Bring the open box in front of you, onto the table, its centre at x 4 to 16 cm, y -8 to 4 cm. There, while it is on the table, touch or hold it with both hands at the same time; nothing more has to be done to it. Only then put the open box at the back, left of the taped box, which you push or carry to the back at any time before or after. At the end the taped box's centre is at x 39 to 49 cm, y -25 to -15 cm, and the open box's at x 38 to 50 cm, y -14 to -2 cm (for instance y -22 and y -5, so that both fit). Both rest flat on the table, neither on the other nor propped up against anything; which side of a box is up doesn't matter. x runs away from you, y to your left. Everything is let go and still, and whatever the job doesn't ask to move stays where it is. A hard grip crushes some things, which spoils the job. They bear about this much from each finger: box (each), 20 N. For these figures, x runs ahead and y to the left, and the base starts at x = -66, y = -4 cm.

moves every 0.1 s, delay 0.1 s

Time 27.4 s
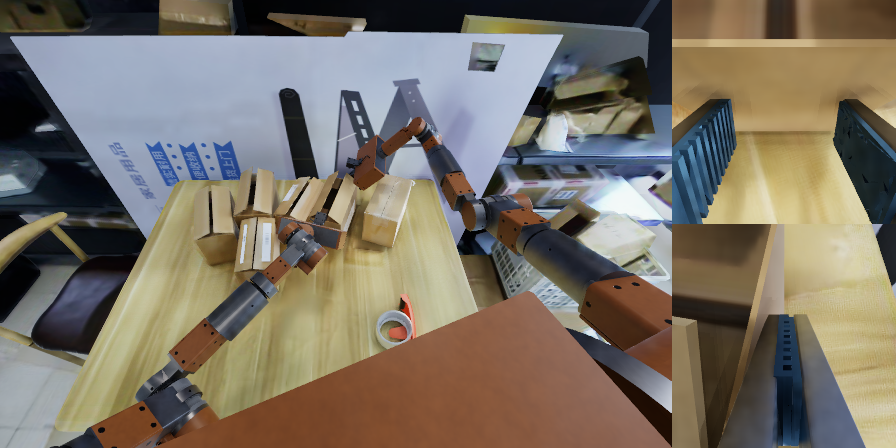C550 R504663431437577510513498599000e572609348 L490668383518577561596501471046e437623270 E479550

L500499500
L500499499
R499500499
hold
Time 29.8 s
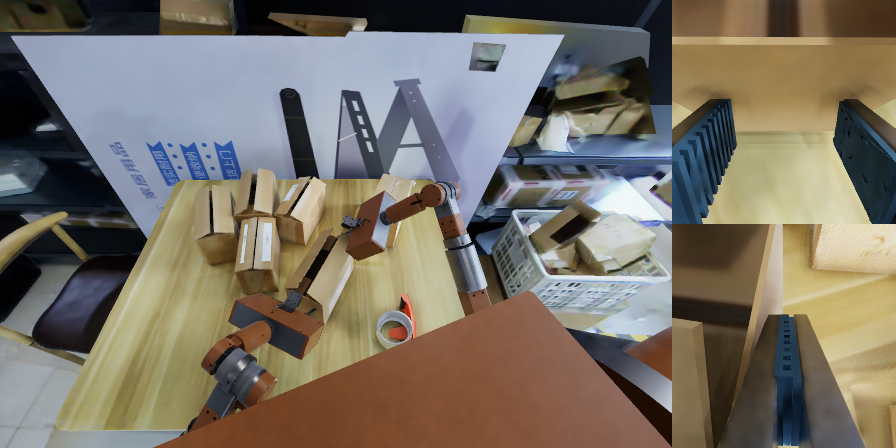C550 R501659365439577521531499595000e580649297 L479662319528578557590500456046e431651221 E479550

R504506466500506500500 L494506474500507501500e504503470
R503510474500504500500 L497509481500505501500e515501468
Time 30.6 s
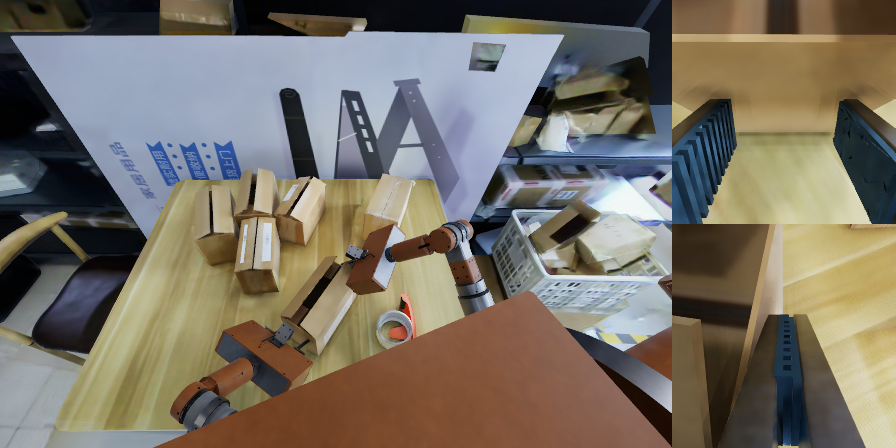C550 R504664350441577527540499592000e583653278 L477668306534577554585500447046e434653203 E479550

hold
hold
R500500498
R499500498
R499499498
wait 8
R499497501500499500500 L501497502
R499494503 L501494505
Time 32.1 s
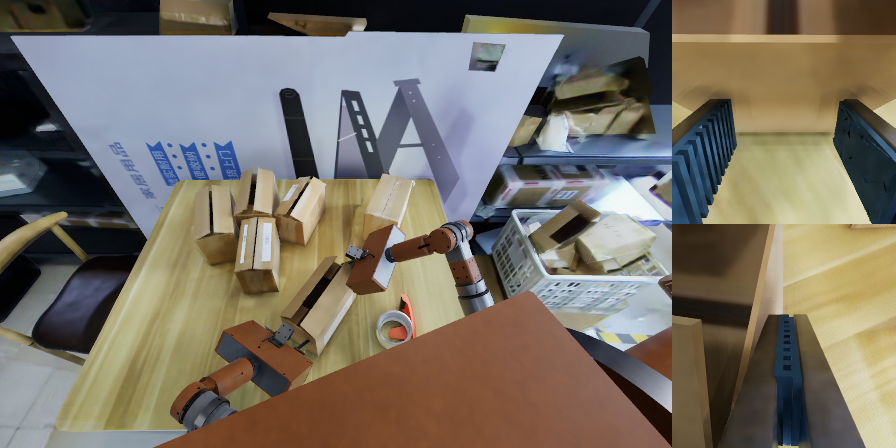C550 R503664350441577526540499592000e583653278 L477668306534577554585500447046e434653203 E479550

R497489511501497500500 L502489511500499500500e524494509
R496486517500496500500 L502485516500497500500e532491512
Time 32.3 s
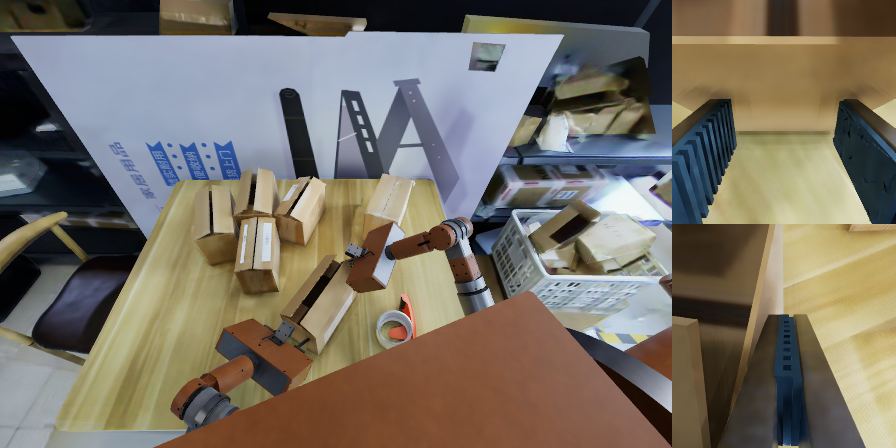C550 R503663351441577526539499592000e583652281 L477667308533578553585500447046e436652204 E479550

R493488528500493500500 L506488523500493499500
R490493536501490500500 L508493529501490500500
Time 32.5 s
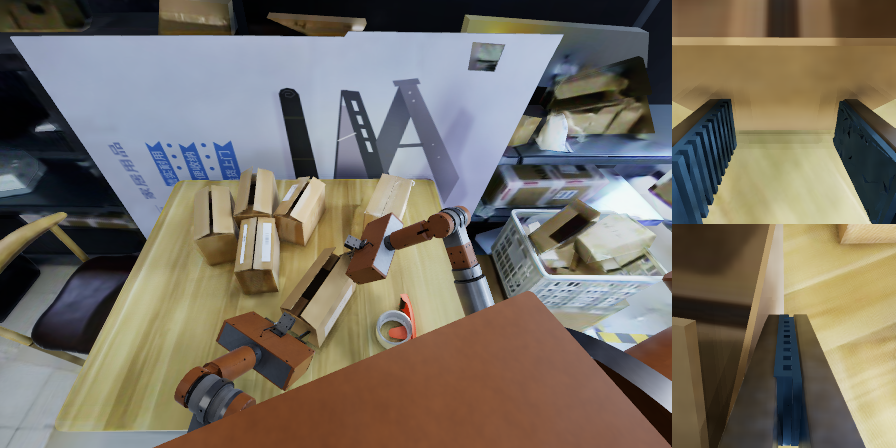C550 R502661356441577523536499593000e581651287 L478664312531578554587500451046e443650207 E479550

R489495542501488500500 L510495535501489500500
R489497544500487500500 L510498536500489500500
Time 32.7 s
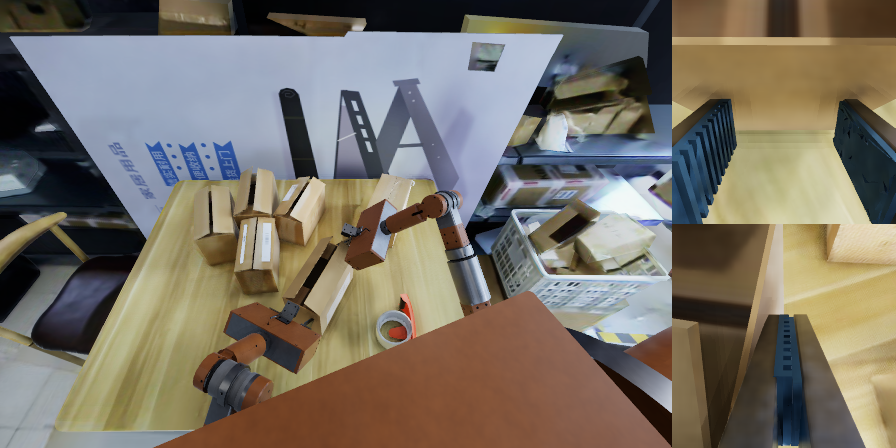C550 R500660364439577519528499596000e580649297 L479664318526578557591500458046e448648211 E479550

R490497538500489500500 L508497532501490500500
R492498529500492500500 L507498525501492500500
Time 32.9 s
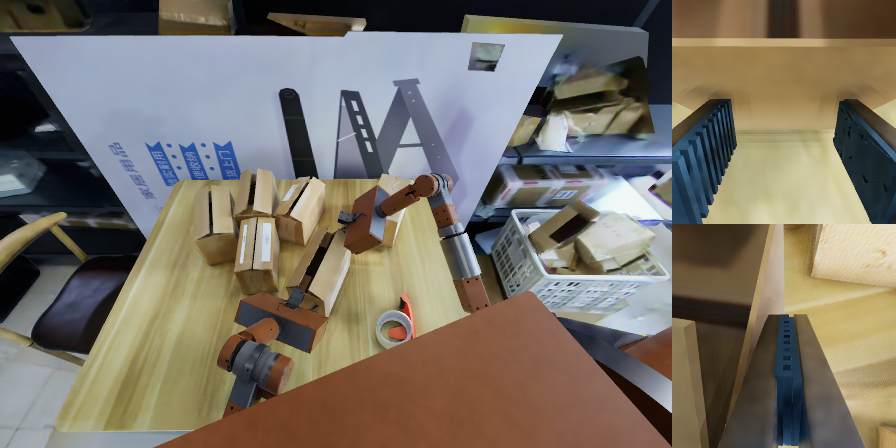C550 R498659373438577513519499598000e578645307 L481664325521578559594500466046e452646215 E479550

R494498518501495500500 L505499516500495500500
R496498511501497500500 L504498510e496499512
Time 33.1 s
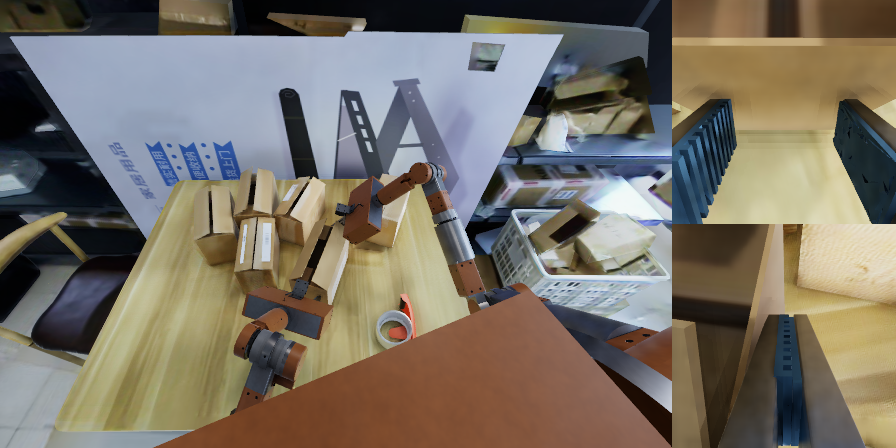C550 R496659379437577510514499599000e576642313 L482664330518578560596500471046e455645218 E479550

R498499504 L502498505e493501509
L500499502
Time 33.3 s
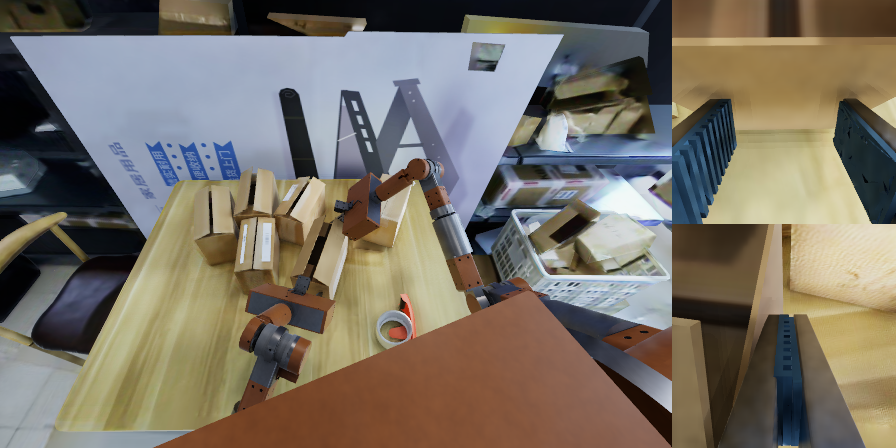C550 R496659381437577509513498599000e576641315 L483663332518578560596499473046e455644220 E479550

L500499501
hold
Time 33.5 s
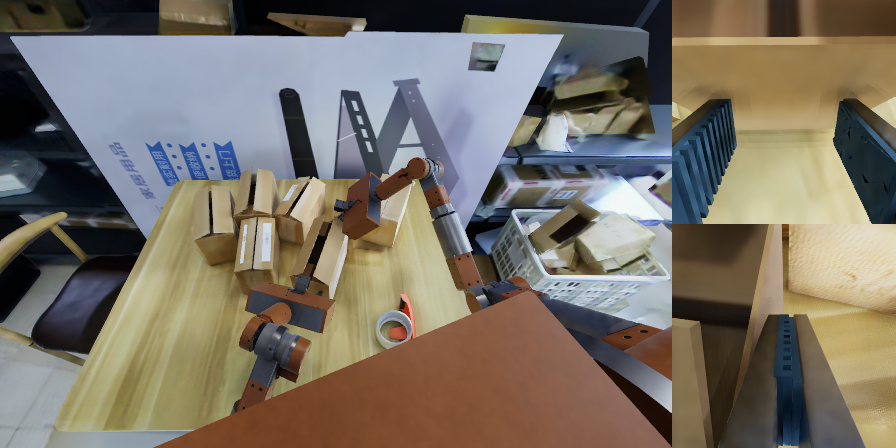C550 R496659381437577509513498599000e576641315 L483663332517578560596500473046e454645221 E479550

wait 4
R501500502 L501499504
R502500505 L502499507
R504499512 L504499515
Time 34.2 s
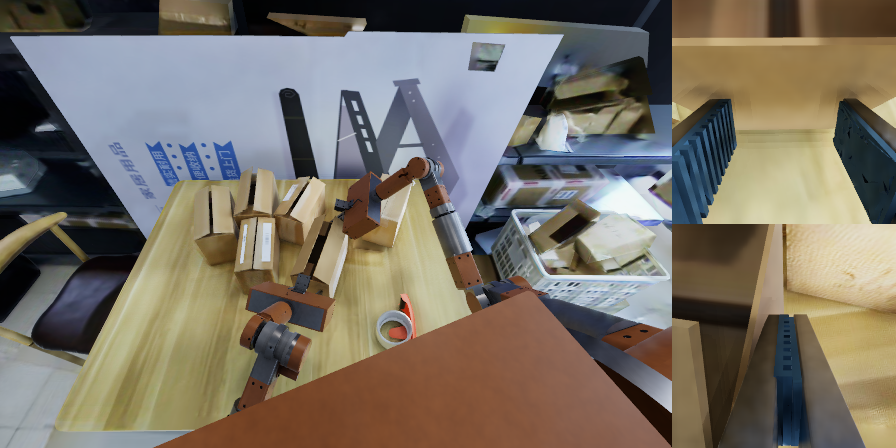C550 R496659382437577509512498599000e576640316 L483664333517578560596500473046e454644222 E479550

R506499519 L505499522e490497524
R508499528500501500500 L506498530500502501500e486495534
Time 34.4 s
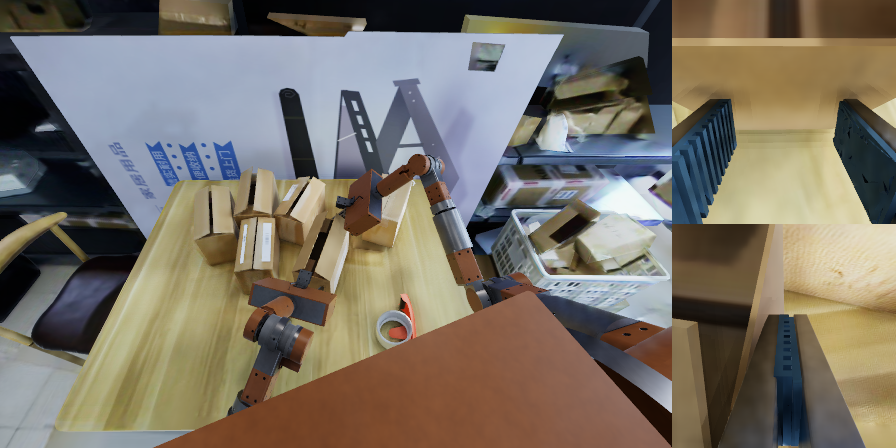C550 R497659385437577509512498599000e576639318 L484664336518578560596499473046e454644225 E479550

R510499535500502500500 L506497538501503501500
R511499539500502500500 L508495542
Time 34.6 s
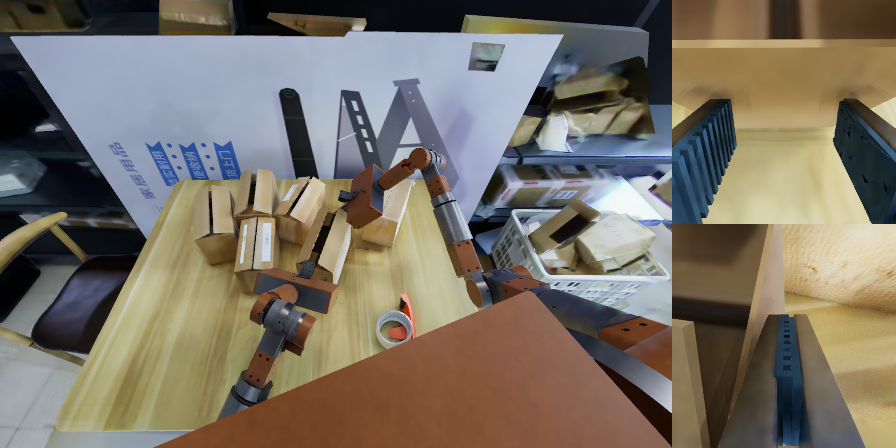C550 R499659392437577510514499599000e576636322 L485664343518578560596500471046e451642232 E479550

R512499540500502500500 L509497543501502501500e486485544
R513498541 L510497544501503501500e479484547
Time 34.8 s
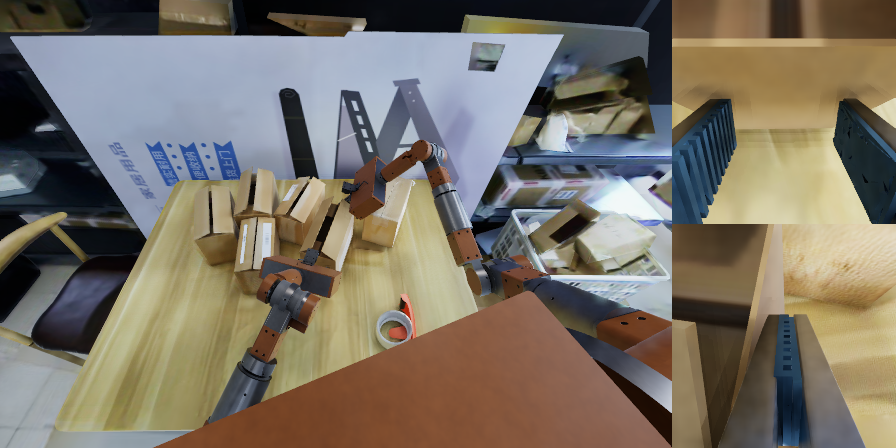C550 R501659401437577511515499599000e576633327 L487664352519578560595499470046e450640240 E479550

R513498541500502500500 L506496545501503501500
R511497538 L507497541500503501500
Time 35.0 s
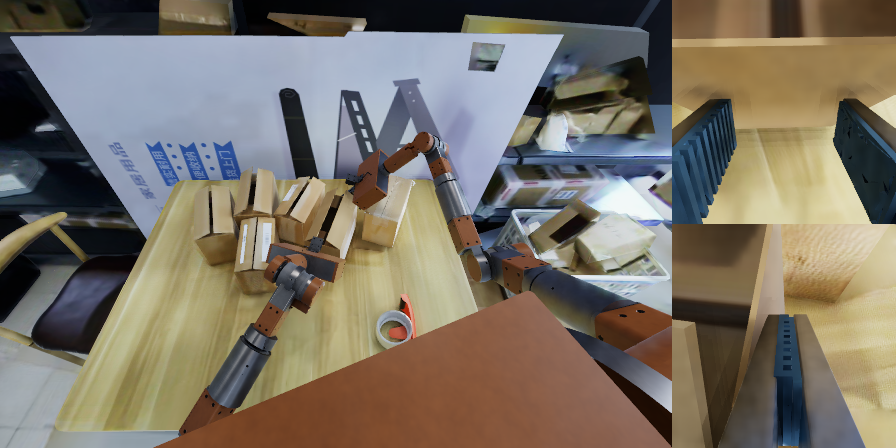C550 R504659409437577511517499599000e577629332 L489664361520578559595499468046e446636249 E479550

R510498536500502500500 L508497540501503501500e486476540
R508501529 L506500532e482480534
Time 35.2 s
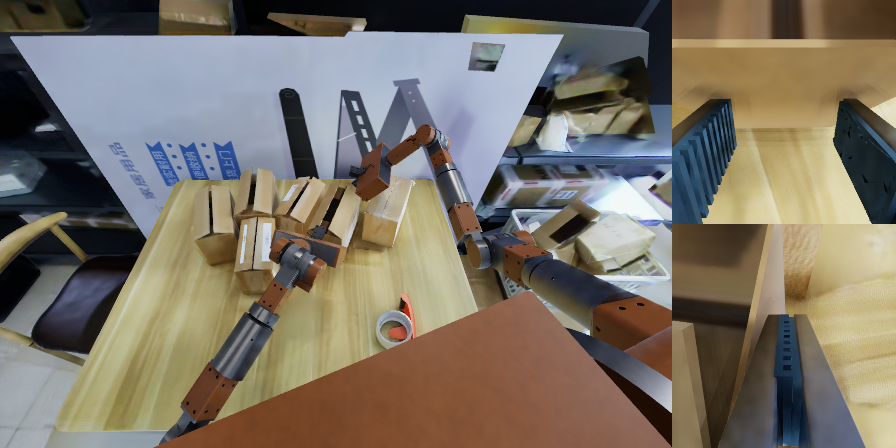C550 R507659418438577513518499598000e576624337 L491664369522578559594499467046e445632257 E479550

R506504521 L502504524
R505508516500501500500 L503508518500502501500
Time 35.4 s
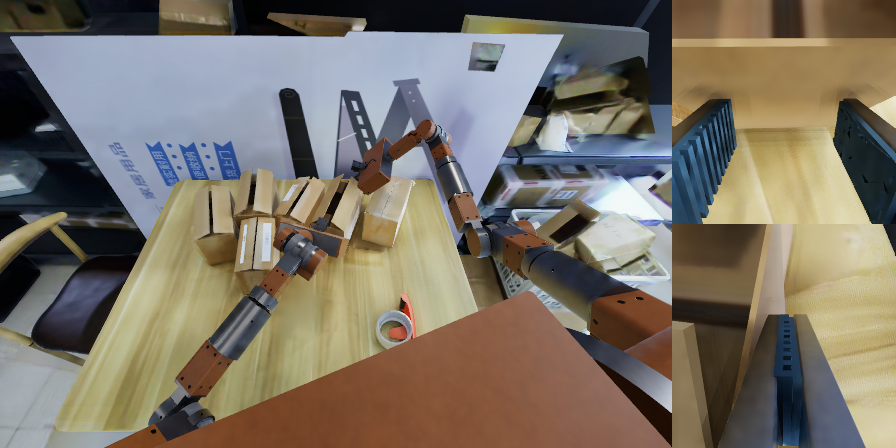C550 R508660424438577513519499598000e576620340 L492665375522578559594499466046e442628263 E479550

R504511513 L502510515e489488516
R502510508 L501508511e486491514
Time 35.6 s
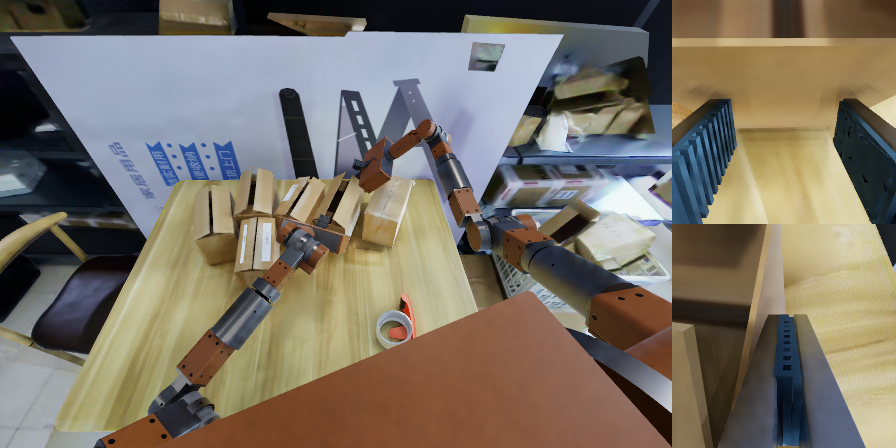C550 R510662427438577514520499598000e576618342 L493667379523578559594499465046e441625267 E479550

R501507505 L499505508
R500503502 L500502503
